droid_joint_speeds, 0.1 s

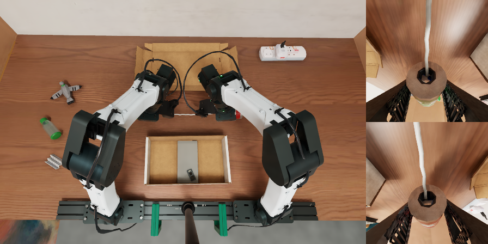R joints 26 116 84 -61 20 -64, 353 -149 71, 10 -34 -94, 100 2 10, 53. L joints -24 114 81 -60 -19 65, 351 166 69, 9 34 -94, -100 -1 -10, 53. Camera 65 30 790, 32 -1 -95, 0 -100 1

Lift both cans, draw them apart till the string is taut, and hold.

[-0.02, 0.12, 0.05, -0.01, -0.06, -0.03, 0.58, 0.01, 0.14, 0.07, -0.02, 0.04, 0.02, 0.58]
